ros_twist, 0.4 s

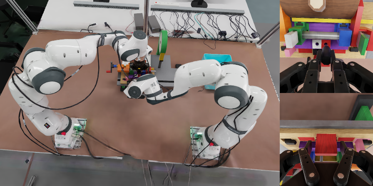R 358 27 170, 63 2 -77, -4 100 -1, 64. L 403 15 234, 1 0 -100, 5 -100 0, 18. Camera -163 -22 1113, 41 2 -91, 7 -100 1

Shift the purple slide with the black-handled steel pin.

right_twist: {linear: {x: 0.002, y: 0.001, z: 0.002}, angular: {x: 0.00, y: 0.00, z: 0.00}}
right_gripper: {position: 0.064}
left_twist: {linear: {x: 0.000, y: 0.000, z: 0.000}, angular: {x: 0.00, y: 0.00, z: 0.00}}
left_gripper: {position: 0.000}
